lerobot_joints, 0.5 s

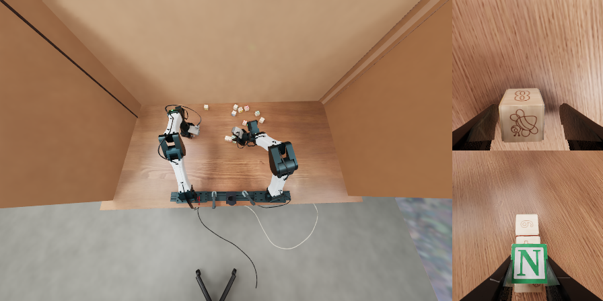R joints 16 116 67 -9 -39 -45, 406 -32 55, 23 70 -68, 95 -31 0, 29. L joints 8 142 119 -73 10 113, 453 292 17, -7 -20 -98, -97 24 2, 61. Camera 27 36 906, 32 -1 -95, -1 -100 1
{"right_j1.pos": 16.1, "right_j2.pos": 115.9, "right_j3.pos": 66.6, "right_j4.pos": -8.6, "right_j5.pos": -39.0, "right_j6.pos": -45.1, "right_grip.pos": 31, "left_j1.pos": 7.5, "left_j2.pos": 142.3, "left_j3.pos": 119.4, "left_j4.pos": -72.8, "left_j5.pos": 10.2, "left_j6.pos": 113.5, "left_grip.pos": 65}

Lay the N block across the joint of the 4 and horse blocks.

{"right_j1.pos": 16.1, "right_j2.pos": 115.9, "right_j3.pos": 66.6, "right_j4.pos": -8.5, "right_j5.pos": -39.0, "right_j6.pos": -45.0, "right_grip.pos": 67, "left_j1.pos": 7.4, "left_j2.pos": 141.9, "left_j3.pos": 120.5, "left_j4.pos": -73.7, "left_j5.pos": 10.0, "left_j6.pos": 113.1, "left_grip.pos": 66}
